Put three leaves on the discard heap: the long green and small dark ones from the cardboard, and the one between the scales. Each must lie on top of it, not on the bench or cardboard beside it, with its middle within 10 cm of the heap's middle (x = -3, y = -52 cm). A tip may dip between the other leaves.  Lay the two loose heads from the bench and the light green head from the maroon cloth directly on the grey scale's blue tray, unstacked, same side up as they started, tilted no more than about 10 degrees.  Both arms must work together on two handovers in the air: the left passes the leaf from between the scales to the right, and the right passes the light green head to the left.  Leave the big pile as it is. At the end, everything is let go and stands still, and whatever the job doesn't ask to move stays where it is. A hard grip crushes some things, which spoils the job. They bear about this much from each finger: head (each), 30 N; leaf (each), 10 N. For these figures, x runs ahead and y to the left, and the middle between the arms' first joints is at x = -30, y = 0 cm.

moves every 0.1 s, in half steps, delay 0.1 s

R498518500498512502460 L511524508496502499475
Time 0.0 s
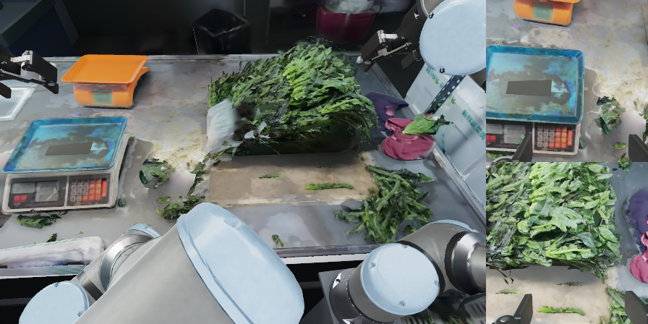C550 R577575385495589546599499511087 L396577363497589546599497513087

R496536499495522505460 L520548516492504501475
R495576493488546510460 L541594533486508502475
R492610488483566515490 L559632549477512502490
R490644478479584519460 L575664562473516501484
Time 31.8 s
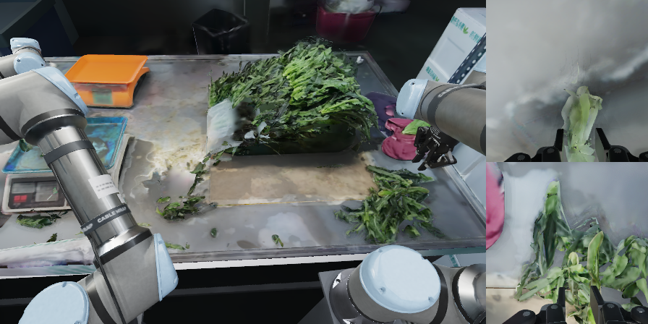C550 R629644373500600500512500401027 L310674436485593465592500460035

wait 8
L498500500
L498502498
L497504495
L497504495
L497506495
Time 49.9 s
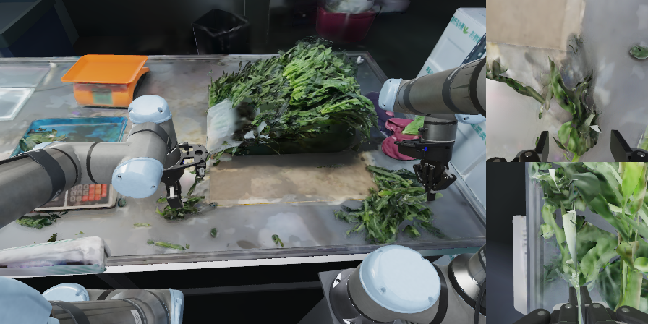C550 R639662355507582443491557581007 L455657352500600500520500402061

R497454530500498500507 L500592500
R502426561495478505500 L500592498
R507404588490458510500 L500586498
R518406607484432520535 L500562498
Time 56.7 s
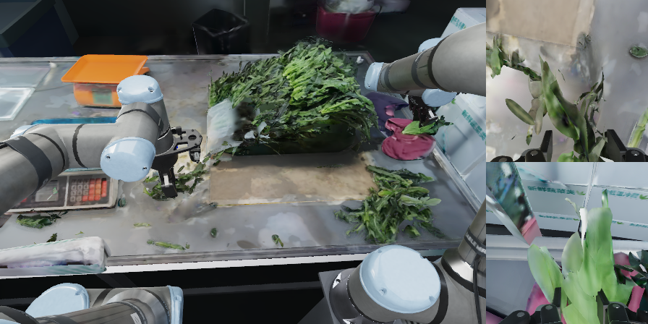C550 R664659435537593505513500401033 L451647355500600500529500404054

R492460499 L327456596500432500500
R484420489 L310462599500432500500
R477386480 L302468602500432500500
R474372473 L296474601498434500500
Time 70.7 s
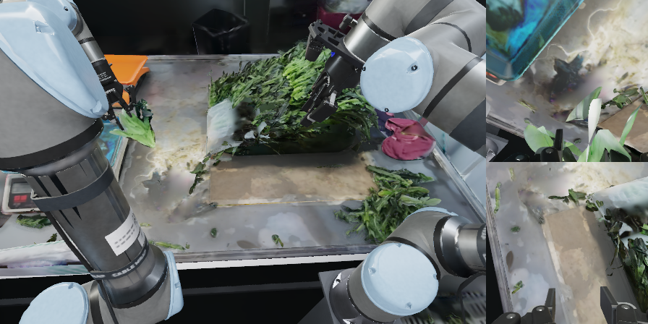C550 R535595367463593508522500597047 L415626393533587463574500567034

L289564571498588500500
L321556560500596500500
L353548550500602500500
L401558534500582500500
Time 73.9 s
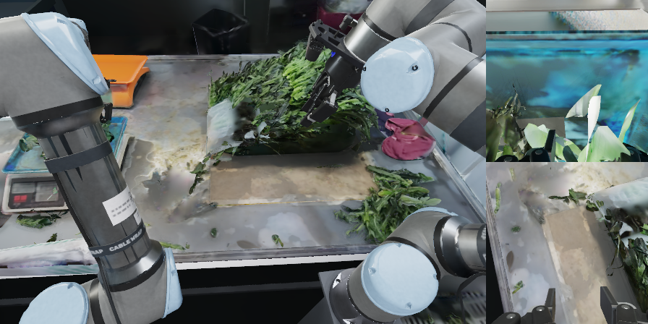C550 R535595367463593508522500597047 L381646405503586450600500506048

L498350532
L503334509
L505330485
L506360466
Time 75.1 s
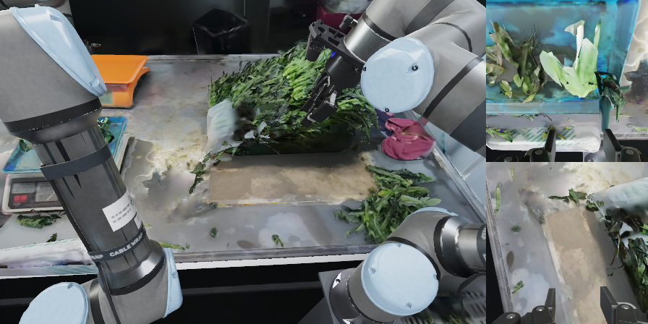C550 R535595367463593508522500597047 L382616402503586450600500506048

hold
hold
hold
hold
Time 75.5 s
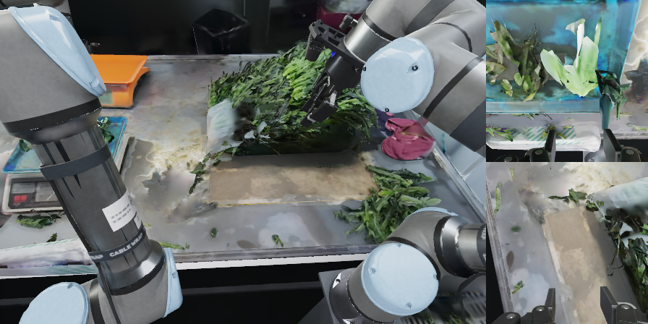C550 R535595367463593508522500597047 L381615402503586450600500506048

hold
hold
hold
hold
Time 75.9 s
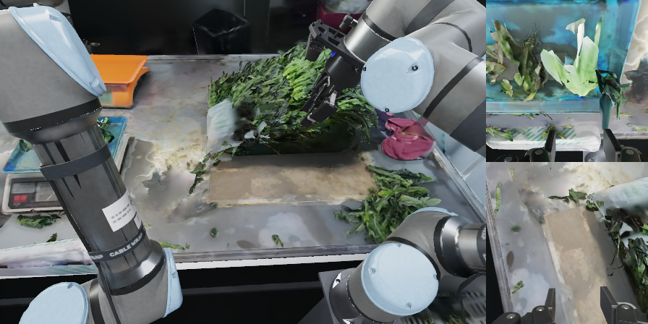C550 R535595367463593508522500597047 L381615402503586450600500506048

hold
hold
hold
hold
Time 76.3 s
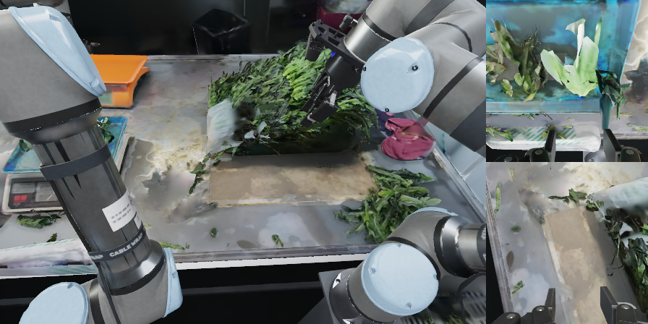C550 R535595367463593508522500597047 L381615402503586450600500506048

hold
hold
hold
hold
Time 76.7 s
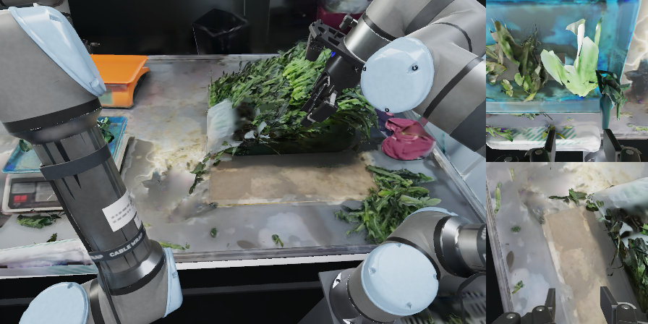C550 R535595367463593508522500597047 L381615402503586450600500506048

done
